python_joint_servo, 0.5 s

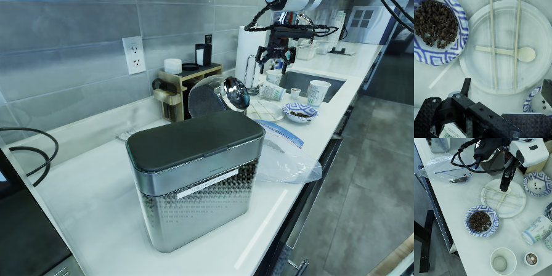R joints 9 31 -19 -81 11 110 14, 701 -57 178, -1 1 -100, 42 91 1, 88. Camera 86 570 405, 74 -39 -55, -46 -89 2
arm.servo_j([0.163, 0.535, -0.324, -1.409, 0.185, 1.921, 0.249])
arm.gripper.move(0.088)

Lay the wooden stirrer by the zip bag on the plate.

arm.servo_j([0.163, 0.535, -0.326, -1.410, 0.185, 1.927, 0.249])
